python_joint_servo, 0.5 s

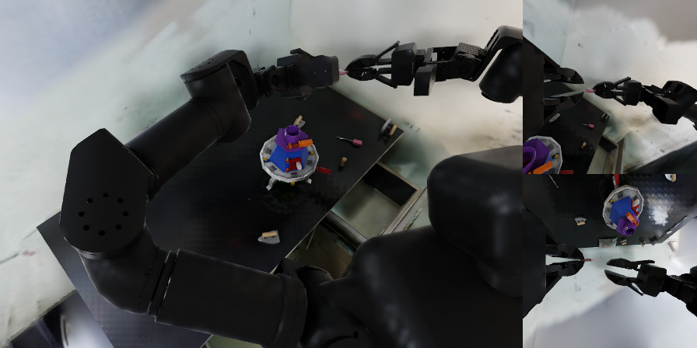R joints 66 -120 -81 -119 -23 10 23, 526 -30 318, 55 75 -37, 40 16 90, 2. L joints 38 120 51 -116 51 -2 -19, 504 52 340, 47 -81 -36, -62 -2 -78, 19. Camera -29 326 767, 54 -12 -83, -21 -98 1
right.servo_j([1.160, -2.086, -1.409, -2.078, -0.407, 0.174, 0.398])
right.gripper.move(0.002)
left.servo_j([0.672, 2.101, 0.892, -2.030, 0.888, -0.029, -0.327])
left.gripper.move(0.019)

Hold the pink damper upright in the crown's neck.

right.servo_j([1.192, -2.055, -1.444, -2.050, -0.539, 0.140, 0.369])
right.gripper.move(0.000)
left.servo_j([0.675, 2.115, 0.904, -2.075, 0.793, 0.001, -0.222])
left.gripper.move(0.018)
